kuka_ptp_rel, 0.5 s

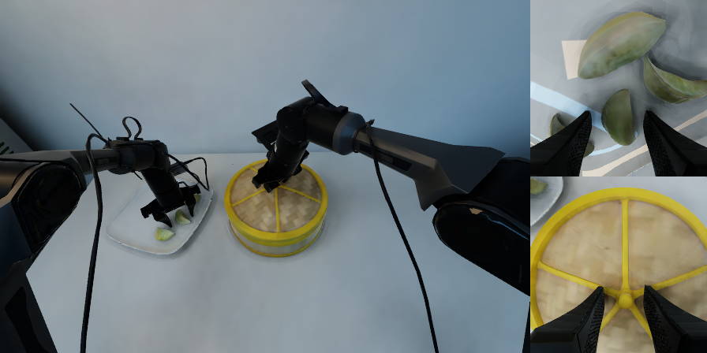R joints 37 121 -105 -1 60 0, 396 6 128, 24 19 -95, 61 -79 0, 41. L joints -3 119 -77 -4 53 -32, 379 266 19, -2 0 -100, 52 -86 -1, 53. Camera 17 15 549, 69 3 -73, -1 -100 -4

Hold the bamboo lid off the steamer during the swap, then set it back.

R: PTP_REL {A1 0.11, A2 -0.04, A3 0.04, A4 0.11, A5 -0.04, A6 -0.14}
R: GRIP(0.0)
L: PTP_REL {A1 -0.07, A2 0.08, A3 -0.18, A4 -0.03, A5 0.18, A6 0.07}
L: GRIP(13.1)
